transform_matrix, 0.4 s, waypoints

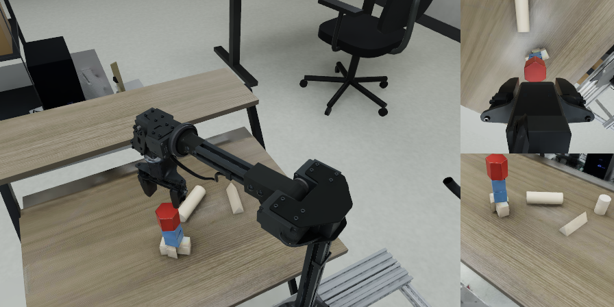R 279 124 185, -2 -2 -100, -80 -60 3, 56. Camera -143 193 668, 66 -32 -68, -42 -91 1
matrix: 0.603 -0.798 -0.024 0.279 -0.798 -0.602 -0.015 0.124 -0.002 0.028 -1.000 0.185; gripper: 0.056

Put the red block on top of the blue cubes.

done
